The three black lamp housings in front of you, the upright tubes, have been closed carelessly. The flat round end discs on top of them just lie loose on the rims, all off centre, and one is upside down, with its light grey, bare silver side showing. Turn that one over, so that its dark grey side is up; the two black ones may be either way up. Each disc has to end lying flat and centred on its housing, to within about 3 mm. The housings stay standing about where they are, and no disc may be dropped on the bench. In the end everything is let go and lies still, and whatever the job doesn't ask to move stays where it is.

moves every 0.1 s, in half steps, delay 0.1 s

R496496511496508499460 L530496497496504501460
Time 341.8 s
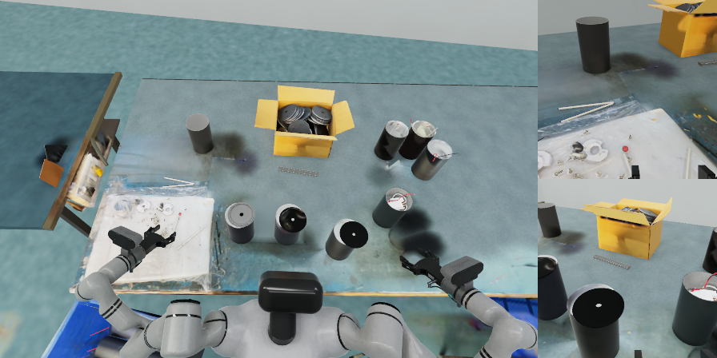C558 R617736325472562574593498537064e616720233 L411766356534558574591499459065e417745266

R491492522491514495460 L560492496492508501460
R492490524489514492460 L572490497492510501460
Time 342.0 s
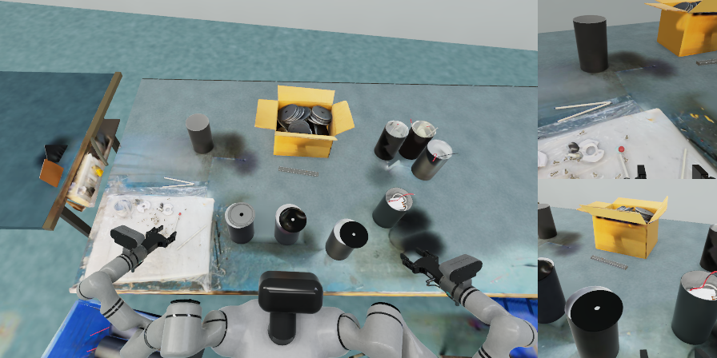C558 R615736328476564573595499532034e617718234 L416765356536561571590497457034e417746267

R492492524489514492466 L572490497492510501467
R492490524489514492478 L572492497490510500479
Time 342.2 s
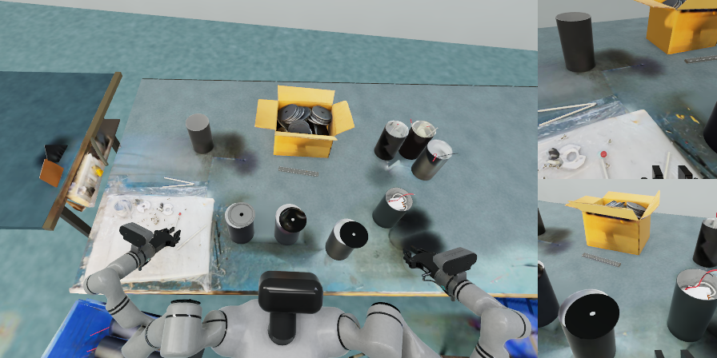C558 R615735330482568571597499526007e619714234 L423764356537563568589496455007e418746268

R492490524491514493493 L572492497490510502494
R492490526491514491500 L570490497492510501500
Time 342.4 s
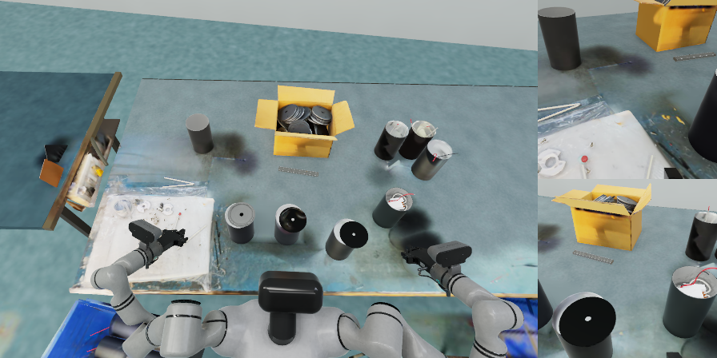C558 R614734332487570570598498520000e622710236 L431764355540565564588494452000e418746270

R490490526489514492500 L572490497492512501500
R490490526489514492500 L570490497492512501500
